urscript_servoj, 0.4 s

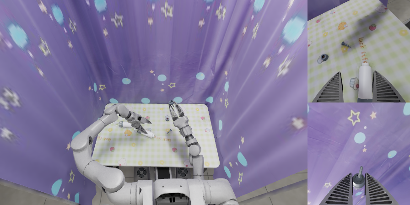R joints -104 5 -2 -124 151 -15 -19, 574 -74 356, 87 38 32, -18 84 -52, 30. L joints 9 59 89 -91 -22 -3 -62, 529 110 107, 2 -55 -84, -90 35 -25, 80. Camera -117 48 1255, 62 1 -78, -2 -100 -3
servoj([-1.8106, 0.0918, -0.0293, -2.1555, 2.6405, -0.2673, -0.3391]) # right
rq_move(190) # right
servoj([0.1485, 1.0357, 1.5616, -1.5825, -0.3784, -0.0584, -1.0821]) # left
rq_move(86) # left

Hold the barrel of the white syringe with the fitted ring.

rq_move(255) # right
servoj([0.1406, 1.0263, 1.5800, -1.5935, -0.3233, -0.0531, -1.0926]) # left
rq_move(85) # left
